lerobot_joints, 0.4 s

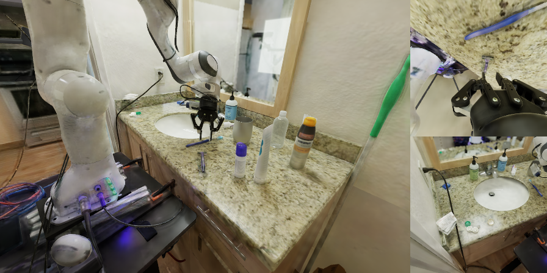R joints 4 7 -13 -135 -27 109 137, 347 -162 75, -52 -38 -76, 71 -69 -15, 37. Camera -101 -568 383, 66 60 -45, 68 -74 1
{"j1.pos": 4.2, "j2.pos": 6.8, "j3.pos": -13.0, "j4.pos": -135.2, "j5.pos": -27.2, "j6.pos": 108.6, "j7.pos": 137.3, "grip.pos": 41}

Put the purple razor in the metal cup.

{"j1.pos": 4.3, "j2.pos": 6.4, "j3.pos": -12.7, "j4.pos": -135.8, "j5.pos": -27.0, "j6.pos": 107.6, "j7.pos": 137.6, "grip.pos": 41}
